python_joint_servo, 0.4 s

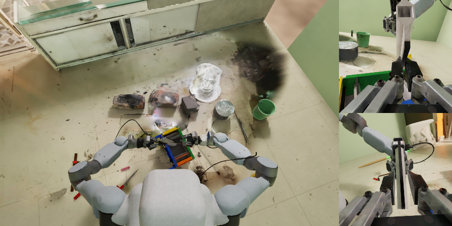R joints -23 41 -53 72 70 30 -63, 377 -41 320, -1 100 -2, 98 0 -18, 21. L joints 32 -47 43 -66 -63 -31 65, 370 19 280, 0 -100 1, -98 0 18, 5. Camera 46 15 1509, 41 -2 -91, 0 -100 2
right.servo_j([-0.404, 0.719, -0.923, 1.265, 1.219, 0.530, -1.106])
right.gripper.move(0.021)
left.servo_j([0.558, -0.816, 0.753, -1.155, -1.105, -0.540, 1.136])
left.gripper.move(0.005)

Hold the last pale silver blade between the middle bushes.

right.servo_j([-0.405, 0.736, -0.923, 1.278, 1.204, 0.524, -1.074])
left.gripper.move(0.000)
